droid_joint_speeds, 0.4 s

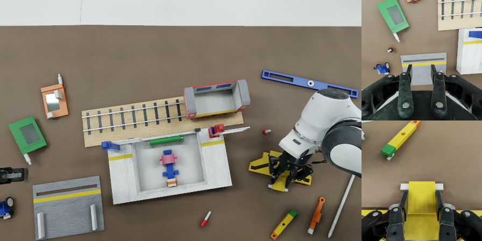R joints 113 -72 -98 -115 -37 79 -121, 379 -329 22, -70 15 -70, 23 97 -2, 40. L joints -79 -54 52 -127 39 88 -41, 417 403 260, 0 0 -100, 7 -100 0, 38. Camera 454 15 873, 15 -1 -99, 0 -100 1

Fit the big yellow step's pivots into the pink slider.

[-0.01, 0.17, 0.24, 0.08, 0.45, 0.01, 0.85, 1.00, 0.00, 0.00, 0.00, 0.00, 0.00, 0.00, 0.00, 0.57]
